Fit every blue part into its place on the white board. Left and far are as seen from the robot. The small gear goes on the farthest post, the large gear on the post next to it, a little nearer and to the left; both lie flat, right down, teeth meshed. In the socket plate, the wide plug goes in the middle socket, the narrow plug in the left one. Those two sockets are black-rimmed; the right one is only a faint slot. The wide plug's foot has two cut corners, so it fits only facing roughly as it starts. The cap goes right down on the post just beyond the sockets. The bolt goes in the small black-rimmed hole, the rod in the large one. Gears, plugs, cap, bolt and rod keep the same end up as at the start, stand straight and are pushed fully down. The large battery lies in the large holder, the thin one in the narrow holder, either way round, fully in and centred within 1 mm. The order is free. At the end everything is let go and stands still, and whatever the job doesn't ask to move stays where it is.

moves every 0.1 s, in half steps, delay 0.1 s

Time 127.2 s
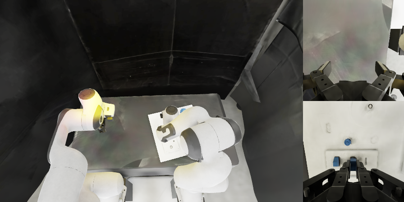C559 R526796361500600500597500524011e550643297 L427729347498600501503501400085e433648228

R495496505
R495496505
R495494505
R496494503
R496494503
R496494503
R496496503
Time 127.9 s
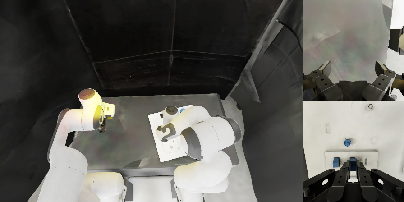C559 R526797361500600499597500524011e550643298 L427729347498600501503501400085e433648228

R496496503
R496496503
R496496503
R498498502
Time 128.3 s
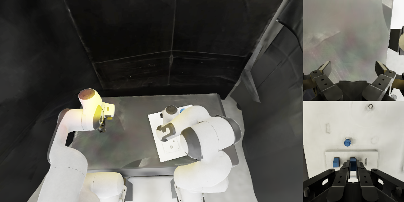C559 R526796361500600499597500525011e550643298 L427729347498600501503501400085e433648228

R498502502
R500506500
R500510500
R500512498
R502514498
R502516498
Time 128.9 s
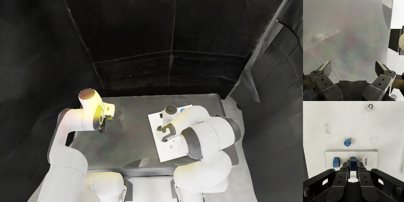C559 R526796361501600499597499525011e550643298 L427729347498600501503501400085e433648228

R502520498
R502518498
R502518498
R502514498
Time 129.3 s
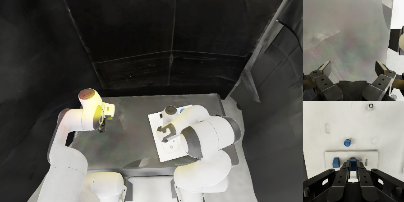C559 R526797361501600499597499525011e551644299 L427729347498600501503501400085e433648228

R502512498
R502512498
R502512498
R502510498
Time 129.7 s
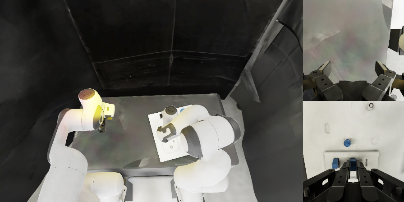C559 R526798361501600499597500525011e551644299 L427729347498600501503501400085e433648228

R502508498
R502508498
R500504498500500500514
R500498498500500500514
